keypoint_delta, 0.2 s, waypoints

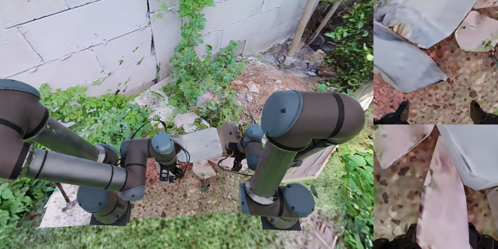R 237 1085 442, -16 98 -9, 15 11 98, 73. L -95 961 353, 1 100 1, 80 0 -61, 88. Camera 1123, -2 84 54, 100 2 0

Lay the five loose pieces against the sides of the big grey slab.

R500507500504504524496498473 L500500500
